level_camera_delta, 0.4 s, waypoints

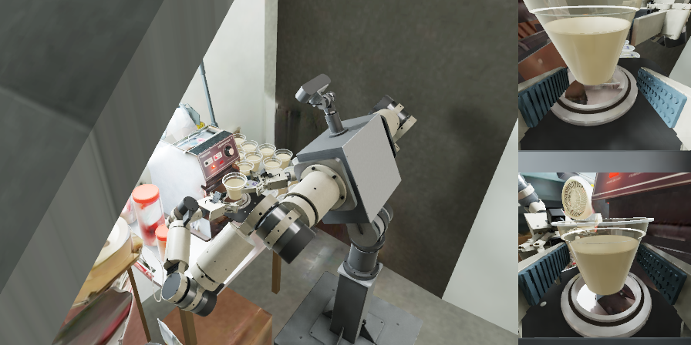R -75 879 1197, -97 3 -25, -25 0 97, 68. L -101 914 1161, 54 29 79, 82 3 -57, 69. Camera 1117, 0 56 83, 100 0 0

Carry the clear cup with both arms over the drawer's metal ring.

R500503500500500500490 L495500477500503500499
